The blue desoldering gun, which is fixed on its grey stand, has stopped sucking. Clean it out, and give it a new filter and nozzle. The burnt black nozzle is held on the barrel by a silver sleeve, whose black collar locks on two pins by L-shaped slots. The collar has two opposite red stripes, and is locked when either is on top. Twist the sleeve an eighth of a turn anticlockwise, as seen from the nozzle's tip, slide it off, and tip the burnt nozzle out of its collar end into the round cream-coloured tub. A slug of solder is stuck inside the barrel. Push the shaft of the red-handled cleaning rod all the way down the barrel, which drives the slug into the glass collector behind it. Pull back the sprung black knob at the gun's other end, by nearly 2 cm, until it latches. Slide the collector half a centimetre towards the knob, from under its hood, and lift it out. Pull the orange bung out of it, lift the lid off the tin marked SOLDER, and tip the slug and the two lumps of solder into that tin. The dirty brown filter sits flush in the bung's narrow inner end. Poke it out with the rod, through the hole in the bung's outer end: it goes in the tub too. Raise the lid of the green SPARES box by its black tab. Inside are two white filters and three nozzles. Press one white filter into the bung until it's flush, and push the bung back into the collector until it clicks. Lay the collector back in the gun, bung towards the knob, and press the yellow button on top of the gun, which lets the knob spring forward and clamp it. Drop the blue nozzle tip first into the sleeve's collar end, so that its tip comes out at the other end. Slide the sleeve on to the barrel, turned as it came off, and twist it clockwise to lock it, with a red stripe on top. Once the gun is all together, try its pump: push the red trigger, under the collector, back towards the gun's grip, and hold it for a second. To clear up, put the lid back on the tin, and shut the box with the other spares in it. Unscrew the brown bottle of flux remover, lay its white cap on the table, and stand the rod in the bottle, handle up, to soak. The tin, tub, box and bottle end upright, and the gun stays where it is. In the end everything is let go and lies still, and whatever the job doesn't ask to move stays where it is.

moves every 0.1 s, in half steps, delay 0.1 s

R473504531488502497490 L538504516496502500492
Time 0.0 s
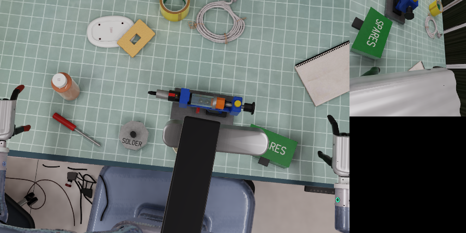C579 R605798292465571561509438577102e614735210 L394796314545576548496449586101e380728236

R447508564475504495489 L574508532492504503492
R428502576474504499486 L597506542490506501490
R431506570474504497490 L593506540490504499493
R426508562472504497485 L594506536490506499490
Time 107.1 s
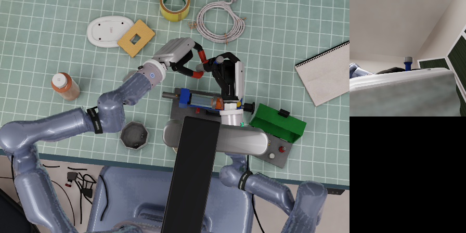C579 R526766335449421534541512590009e581770244 L518779336588539472524516596025e416729281

R502504500500500500530
R502504500500500500519
R500502500500500500505
hold
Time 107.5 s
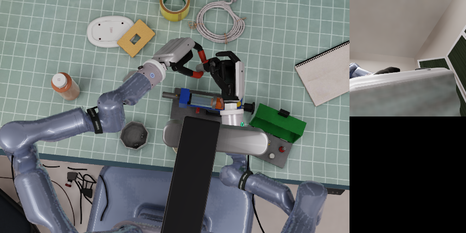C579 R526766336449421534541512590029e581770244 L518779336588539472524516596025e416729281

hold
hold
hold
R540486496500500496500
R578474492499500492500
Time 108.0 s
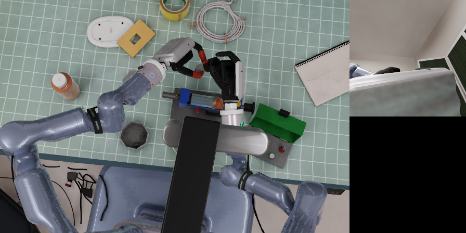C579 R528765335448422533540512591029e584768242 L518779336588539472524516596025e416729281

R583490487502498478508
R556514482500494464508
R544532479501494454511 L477504488501482510490
R544536477502494447509 L455508477500466520490
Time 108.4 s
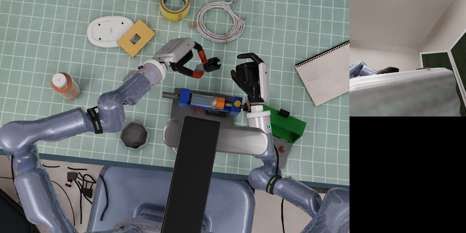C579 R541766332433432531540503592035e596760239 L517779336588540474521516596025e416729282

R546542477500492446511 L444510470501462526490
R546540477500492446509 L439510472499462530490
R544540477500494446511 L430508483494472535490
R544540477502494445509 L421508492486480538490
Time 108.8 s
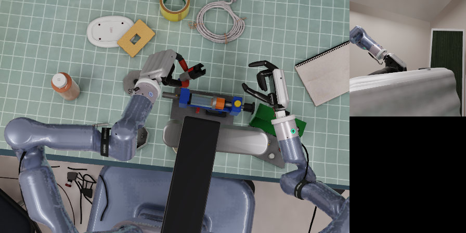C579 R549774327411462527533488594046e604749235 L506781331582556495493519598025e420726283

R546540477502492447511 L415502509478492539490
R546542477500492448509 L413500517472502539490
R544540477500494446512 L420508525472510535490
R544540477502494445510 L430524520471518533490
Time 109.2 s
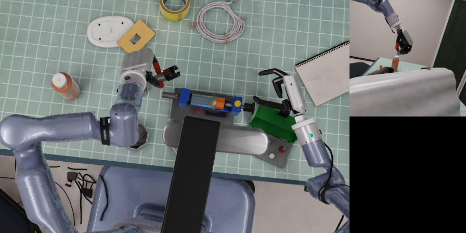C579 R559783322402504521519475595058e608738233 L486784332557580481485533593025e422715284

R544538477500492448511 L443550510473524529490
R544540477500492448509 L454568505477530525490
R544538477502492447511 L467590494478536520490
R542538475501492450509 L473602491480540520490
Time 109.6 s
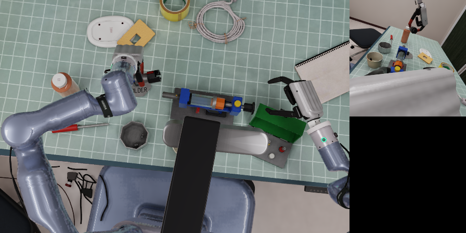C579 R567791318408537516504469595067e610730231 L476795333535584458497545589025e424716284

R542538475501494450511 L480600486482538516490
R542538475500494448510 L491588487485532514490
R542538475499494450512 L511560489491516507490
R542538475499494450509 L529534491496504502490
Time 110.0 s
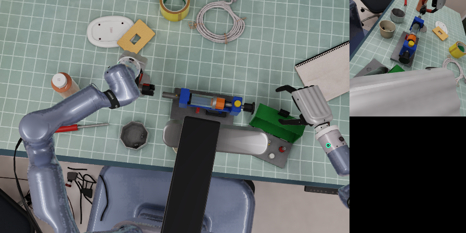C579 R576799313429569512487470594078e611723229 L472813331511582443513555582025e428725286

R542538475501494450510 L522514496
R540536476501494452508 L506506497
R538534478499494456510 L496502500
R534532478498496460508
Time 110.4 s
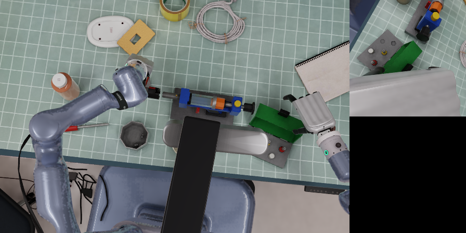C579 R585807308460591510471477593089e612718226 L476816330510581442515556581025e432728287

R528526483500498466508
R520522484499498474506
R509512491499500488500e498498502
hold
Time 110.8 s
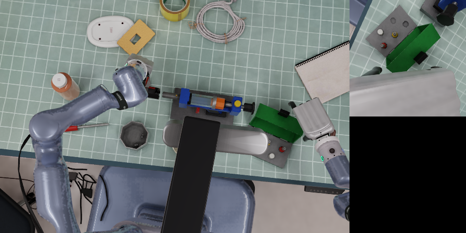C579 R590812305483598509464485592096e612718224 L476816330510581442515556581025e432728287

hold
R498496502
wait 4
L506500497
L512500497500498500490
